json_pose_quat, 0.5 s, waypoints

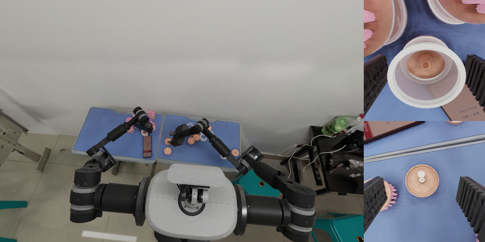R 464 136 90, 14 56 -82, 97 -24 0, 64. L 527 342 33, 0 0 -100, -34 -94 0, 66. Camera -91 36 1301, 50 3 -87, 8 -100 1
{"right": {"position": [0.464, 0.136, 0.090], "rotation": [0.187, -0.750, -0.588, -0.239], "gripper": 0.064}, "left": {"position": [0.527, 0.342, 0.033], "rotation": [0.002, 0.985, -0.175, 0.001], "gripper": 0.066}}

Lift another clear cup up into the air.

{"right": {"rotation": [0.183, -0.753, -0.585, -0.239]}, "left": {"position": [0.527, 0.342, 0.032], "rotation": [0.003, 0.986, -0.169, 0.001], "gripper": 0.055}}
